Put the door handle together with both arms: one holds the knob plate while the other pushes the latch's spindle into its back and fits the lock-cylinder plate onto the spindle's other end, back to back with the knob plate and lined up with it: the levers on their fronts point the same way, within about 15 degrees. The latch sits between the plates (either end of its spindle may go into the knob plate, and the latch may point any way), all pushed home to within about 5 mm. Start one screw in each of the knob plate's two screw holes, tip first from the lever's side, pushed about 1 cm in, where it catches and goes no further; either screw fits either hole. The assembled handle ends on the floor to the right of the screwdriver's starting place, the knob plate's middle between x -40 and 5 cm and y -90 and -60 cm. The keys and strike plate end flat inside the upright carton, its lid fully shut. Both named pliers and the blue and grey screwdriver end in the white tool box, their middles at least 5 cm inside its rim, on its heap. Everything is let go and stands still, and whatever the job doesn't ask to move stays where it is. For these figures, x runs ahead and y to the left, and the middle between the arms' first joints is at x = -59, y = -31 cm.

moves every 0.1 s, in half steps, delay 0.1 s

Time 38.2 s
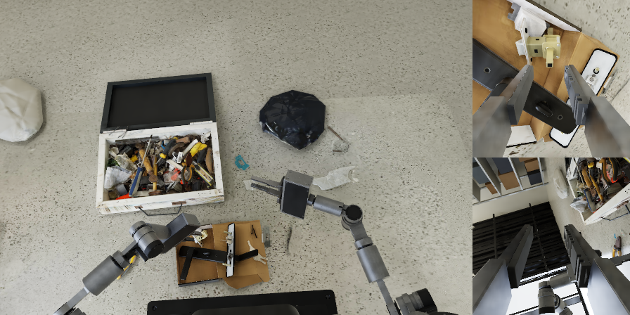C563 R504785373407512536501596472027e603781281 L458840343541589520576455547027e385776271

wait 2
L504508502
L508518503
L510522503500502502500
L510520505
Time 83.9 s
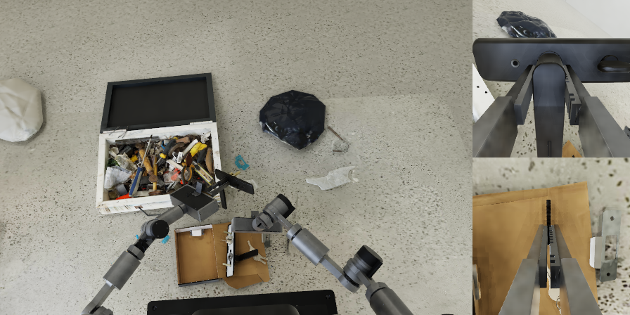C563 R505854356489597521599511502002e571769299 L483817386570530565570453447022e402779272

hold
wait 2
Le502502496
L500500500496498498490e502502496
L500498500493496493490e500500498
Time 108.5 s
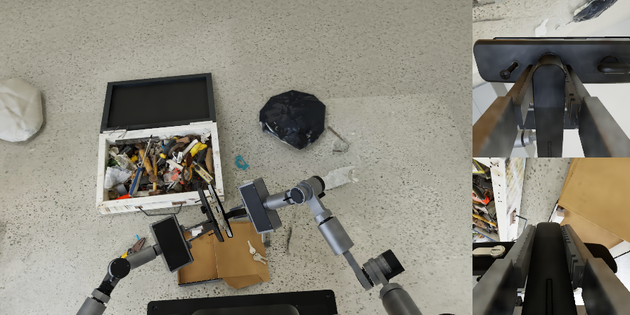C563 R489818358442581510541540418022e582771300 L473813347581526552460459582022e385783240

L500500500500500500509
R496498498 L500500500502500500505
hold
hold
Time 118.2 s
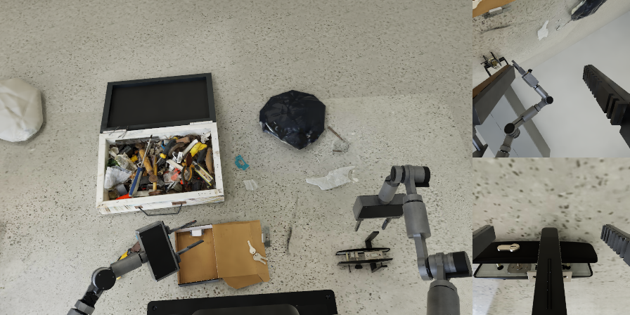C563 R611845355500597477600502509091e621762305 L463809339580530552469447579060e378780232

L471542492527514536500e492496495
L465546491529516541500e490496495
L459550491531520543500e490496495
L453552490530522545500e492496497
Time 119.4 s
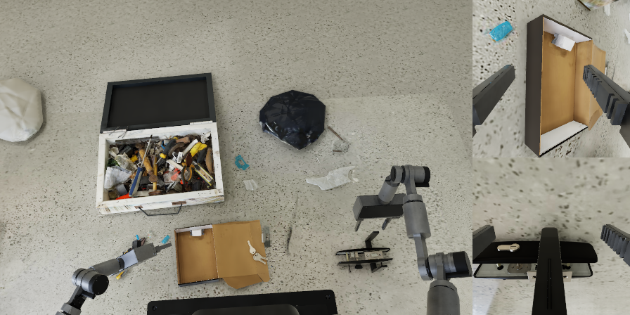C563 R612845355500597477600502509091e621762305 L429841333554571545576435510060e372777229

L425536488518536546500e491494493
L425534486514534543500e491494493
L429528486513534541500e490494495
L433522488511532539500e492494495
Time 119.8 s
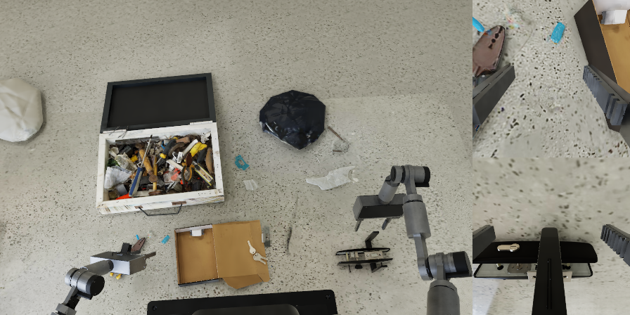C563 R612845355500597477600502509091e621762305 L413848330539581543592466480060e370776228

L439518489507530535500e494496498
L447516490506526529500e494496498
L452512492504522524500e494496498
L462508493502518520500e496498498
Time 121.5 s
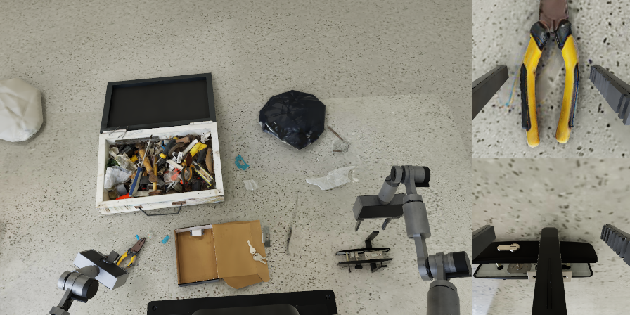C563 R612845355500597477600502509091e621762305 L393858325522590538587500451072e368774227

L502514502
L502514502
L502510500
L502510500
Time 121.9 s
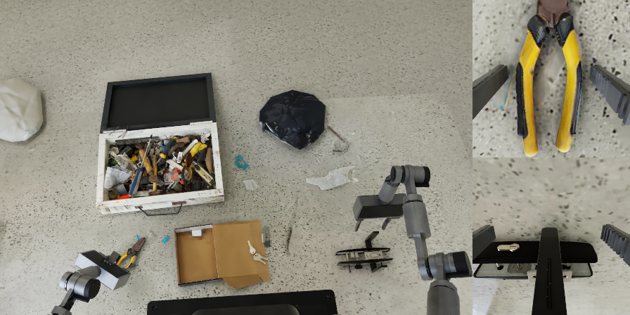C563 R612845355500597477600502509091e621762305 L393861325522590538587499451072e368775227

L500506500500500498460
L500500500500500500460
L500500500500500500460
L500504498500500500460
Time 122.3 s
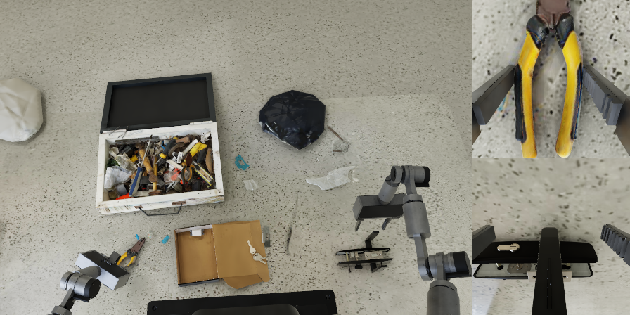C563 R612845355500597477600502509091e621762305 L393861325522590538587499451056e368775227

L500500500500500500460
L500500500500500500460
hold
L500490500
L500478500
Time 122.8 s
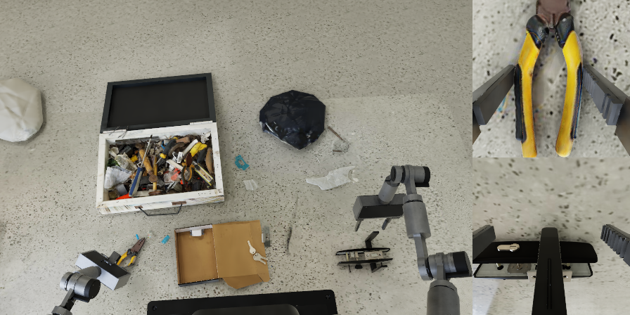C563 R612845355500597477600502509091e621762305 L393861325523590538587499451056e368775227

L500472500
L500472500
L500486500
hold
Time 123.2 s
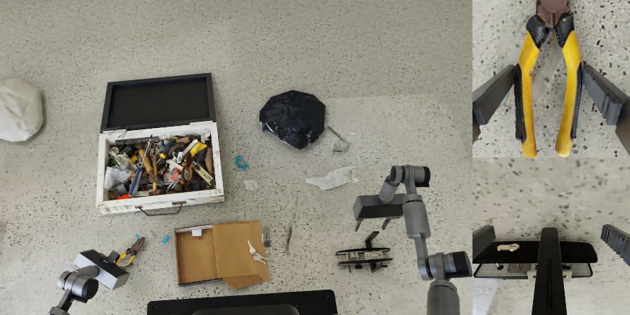C563 R612845355500597477600502509091e621762305 L394856325523590538587499450056e367774226

hold
hold
L504496504500498498490e500500506
L513488515498494498490e501502518
L524476528496490496490e503506532
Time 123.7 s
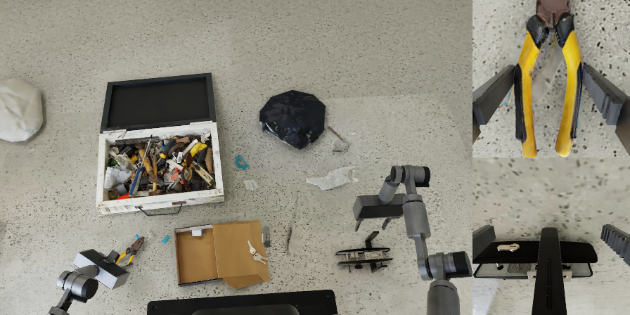C563 R612845355500597477600502509091e621762305 L394855325523590538588498452056e367774227

L533462543494484496490e506508547
L536452551494478496490e507508557
L536442555496478496490e507506561
L532438555498476496490e509504563
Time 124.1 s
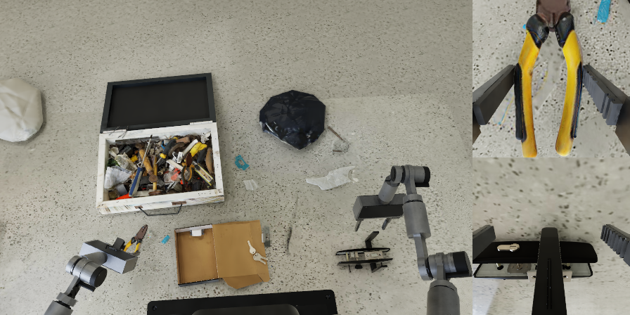C563 R612845355500597477600502509091e621762305 L401847334521591537593493465056e368775237

L528434554500474498490e509502563
L520436548500476500490e509498561
L515444541500478498490e508496553
L511456533502482498490e505496541
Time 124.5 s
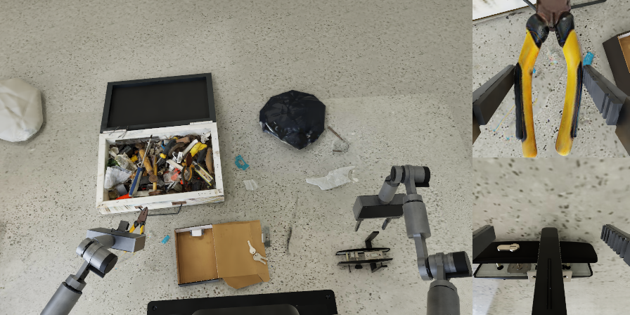C563 R612845355500597477600502509091e621762305 L406834344515591539598491484056e370776249

L506472519502490500490e502496524
L501488506e501498510
hold
hold
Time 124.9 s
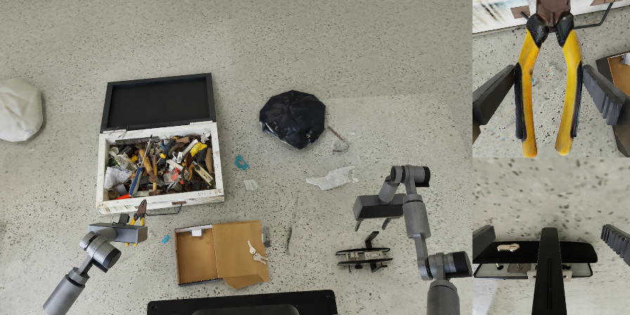C563 R612845355500597477600502509091e621762305 L407829348512590541599491490056e370775254

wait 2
L501502508e502500504
L504510522500496500490e509500517
L510516543502492500490e517502532
L515520561502490498490e526500546
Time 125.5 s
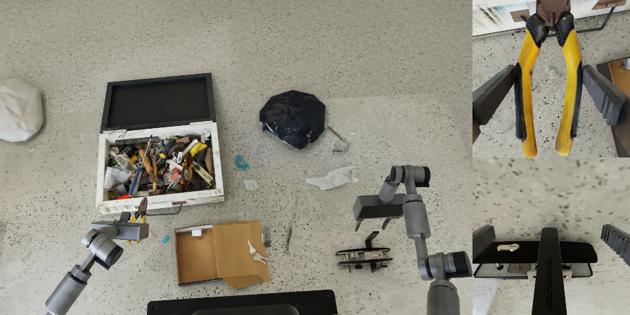C563 R612845355500597477600502509091e621762305 L408831351511590541599491493056e372775257

L520524576502488498490e533496559
L525522588504486500490e540492572
L530518597504488502490e546486578
L530512601506490502490e549478582
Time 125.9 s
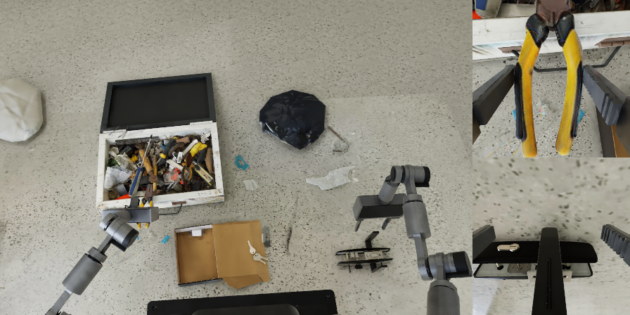C563 R612845355500597477600502509091e621762305 L412836368507590544600491502056e379774270

L530504601508490505490e550470580
L528494599507490507490e550462580
L528484597507492507490e550458576
L525478586509494507490e547456566
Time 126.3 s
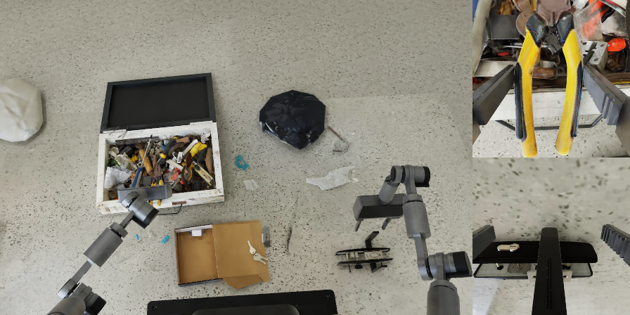C563 R612845355500597477600502509091e621762305 L418837389501588548599494510056e390768287

L518474574509496507490e540460553
L513474561507498507490e534462545
L506480545505498506490e525470532
L506486527e515482517
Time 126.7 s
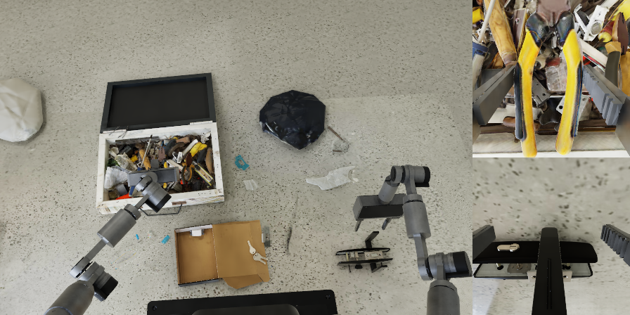C563 R612845355500597477600502509091e621762305 L422833404495584553599498513056e398760298

L503494508e505494506
hold
hold
hold
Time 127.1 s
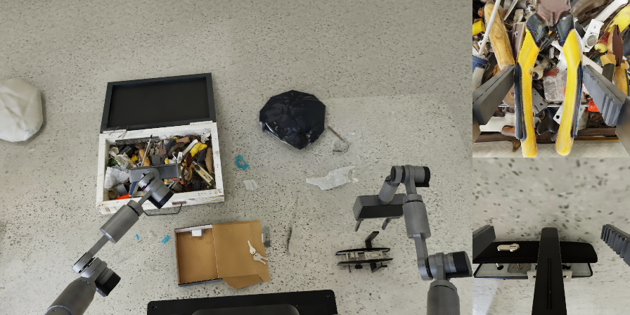C563 R612845355500597477600502509091e621762305 L422831406494584554599499513056e400758300

hold
L502510500
L500520500
L500522500
L500522500
L502524498
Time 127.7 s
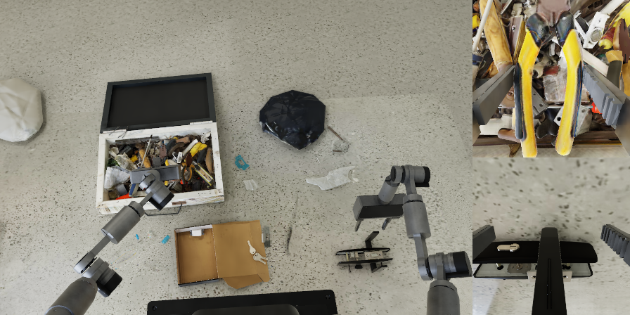C563 R612845355500597477600502509091e621762305 L422835406494584554599499513056e401758300

L502524498502498500490
L500522498
L500524498
L502522500
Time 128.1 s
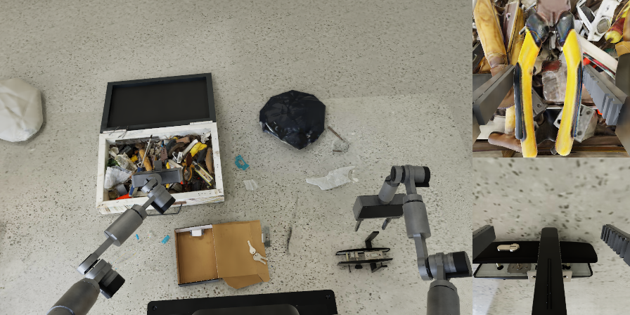C563 R612845355500597477600502509091e621762305 L422840406493583555599499514056e403759299

L502522500
L500516500
L500510500
L500504500500500500514
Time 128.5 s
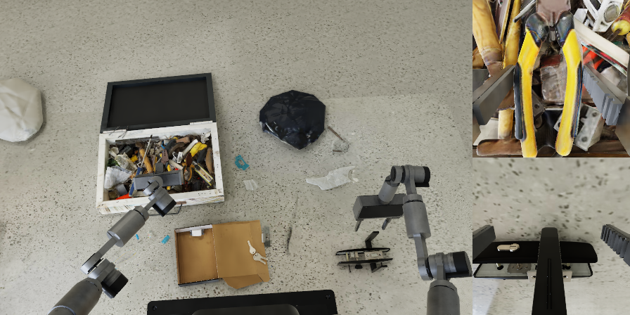C563 R612845355500597477600502509091e621762305 L422844406493583555599499514056e404759300

L500502500500500500511
L500500500500500500508
hold
hold
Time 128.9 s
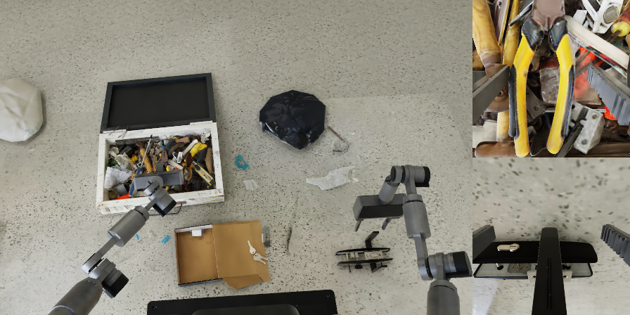C563 R612845355500597477600502509091e621762305 L423844406493583555599500513067e405759300

hold
L500490500
L498480500
L496478502
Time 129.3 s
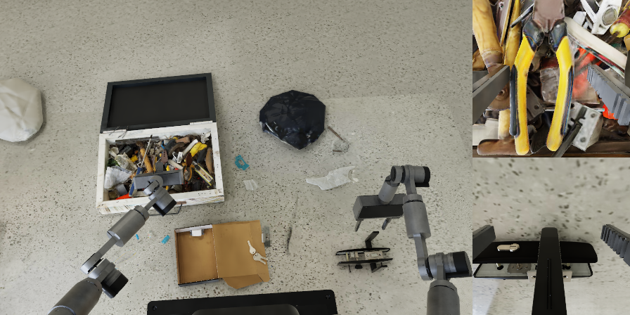C563 R612845355500597477600502509091e621762305 L423843406493583555599499514067e404759300

L496478502
L496478498500500500460
L498478498500500500460
L499480494500500500462
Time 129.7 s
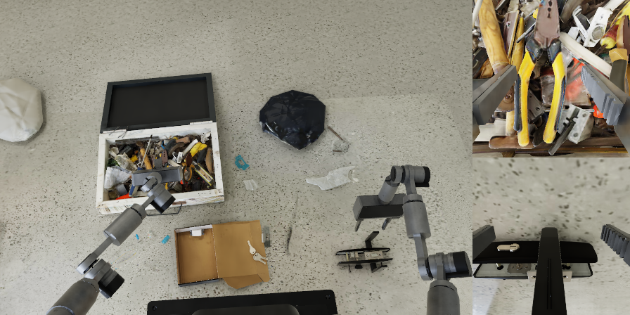C563 R612845355500597477600502509091e621762305 L423837407494583556599499513050e402759299

L501478492500500500475
L501480490498500500488
L501480490500500500495
L499480490
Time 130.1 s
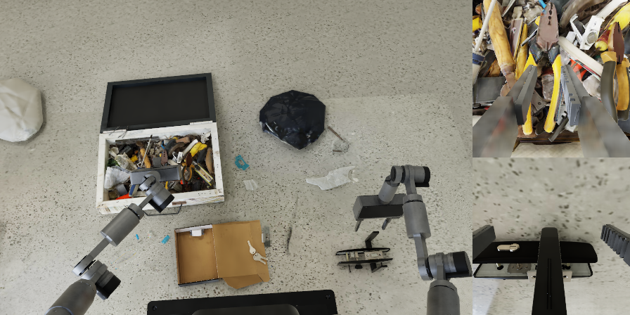C563 R612845355500597477600502509091e621762305 L423832405494583556599499513021e399759298

L499480490
L501480490
L501480490
L499490494
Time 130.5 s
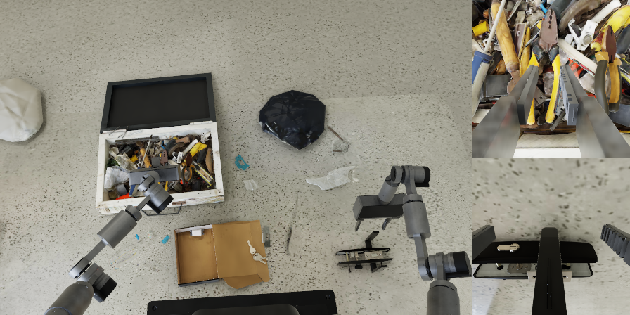C563 R612845355500597477600502509091e621762305 L423827403494583556599499513019e397760297

hold
hold
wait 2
R492502501502496500500e496502500
R473510508504484504500e492504499
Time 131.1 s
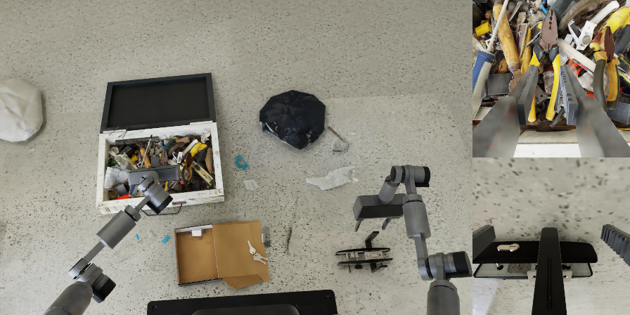C563 R611845355501597477600502509091e620762305 L423827403494583556599499513019e396761297

R447518516507470511500e484506501
R420522521513458517500e478512498
R396524521514446521500e472514498
R376526518516438523500e466516497
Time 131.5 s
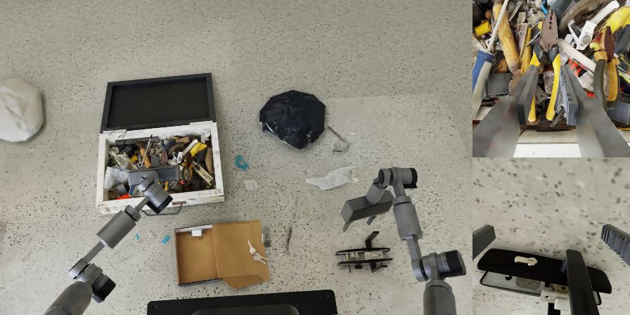C563 R598849359497599483593509536091e617764305 L423827403494583556599499513019e396761297

R358524512520434526500e464518495
R343520505522430528500e462518493
R336516496524430528500e460516493
R337508486524434528500e461516491
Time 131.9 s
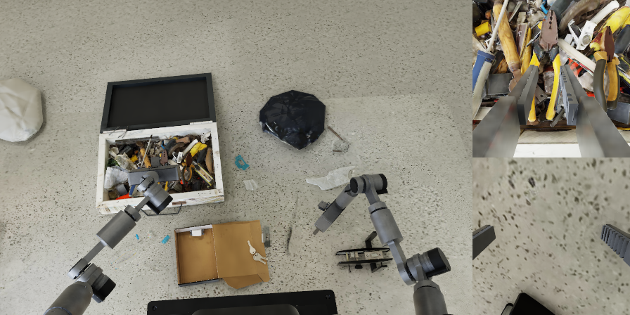C563 R567854361483598494560516579091e609768303 L423827403494583556599499513019e396761297

R339500477522436528500e460514493
R352496472522444524500e464512493
R370492467520452522500e471510492
R394490467516460519500e475508492
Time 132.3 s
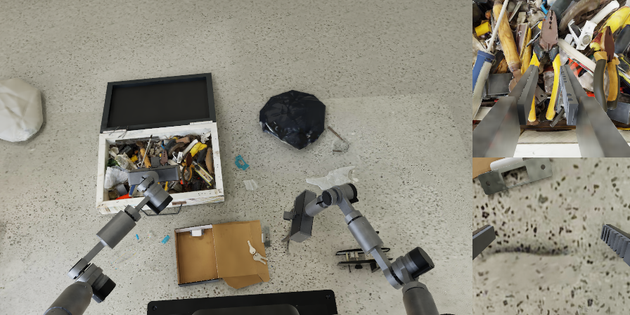C563 R534854356466594498515507599091e602771302 L423827403494583556599499513019e396761297

R424492476513472513500e480506494
R455496484507484509500e488504497
R484498495502494504500e496502500
hold
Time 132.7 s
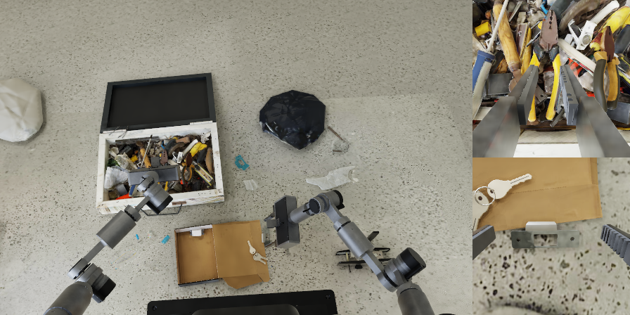C563 R519853352457590498496500600091e598772300 L423827403494583556599499513019e396761297

hold
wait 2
R496510496
R493518491
R495522494
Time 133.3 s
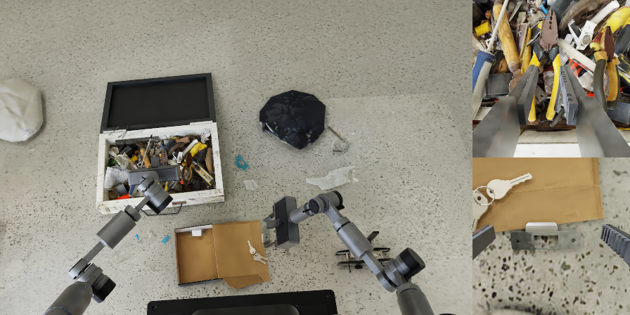C563 R519854351457590498496500600091e597772300 L423827403494583556599499513019e396761297

R496524496
R498522498
R500520498
R500510500
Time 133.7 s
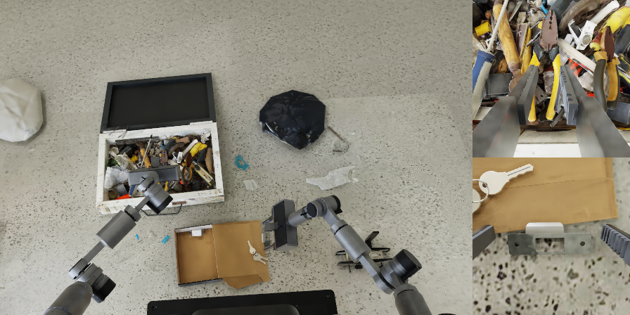C563 R518859350457590498496500600091e596773299 L423827403494583556599499513019e396761297

R500504500
R500504500
R500506500
R498506500
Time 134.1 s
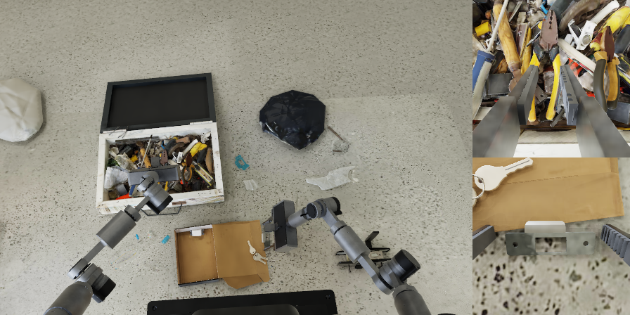C563 R518861350457590498496500600091e595773299 L423827403494583556599499513019e396761297

hold
hold
R500500500500498500495
R500500500500498500495
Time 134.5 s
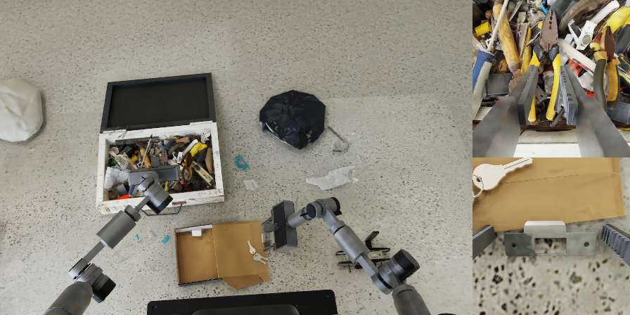C563 R518861350457590498495500600090e595773299 L423827403494583556599499513019e396761297

R500500500500500500489
R500500500500500500489
R500500500500500500489
R500500500500500500489
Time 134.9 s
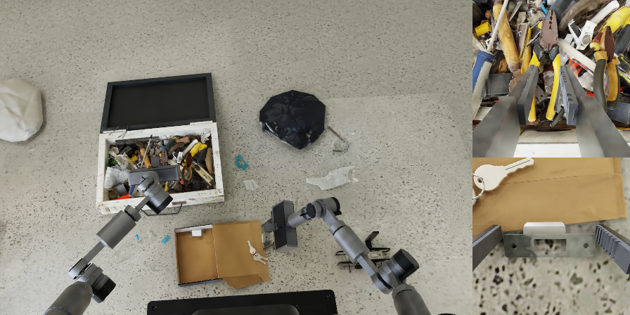C563 R518861350457590498495500600078e594773299 L423827403494583556599499513019e396761297

R500500500500500500489
R500500500500500500495
R500500500500500500495
R502492502500500500495
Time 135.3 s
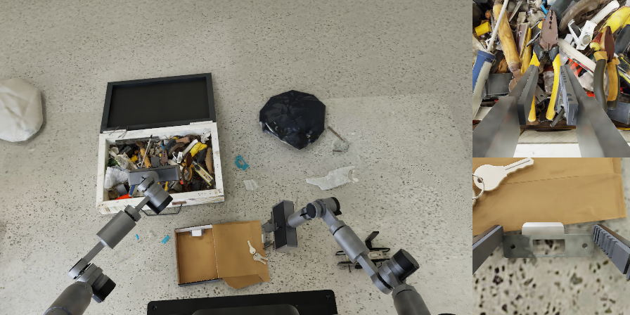C563 R518861350457590498495500600076e595773299 L423827403494583556599499513019e396761297

R502482502500500500505
R500478502
R502480502
R502480502
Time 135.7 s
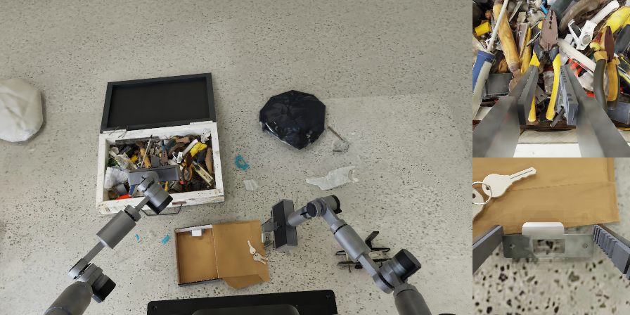C563 R518858350457590498494500600076e596773299 L423827403494583556599499513019e396761297

R502480502
R502480502
R502480502
R502488502
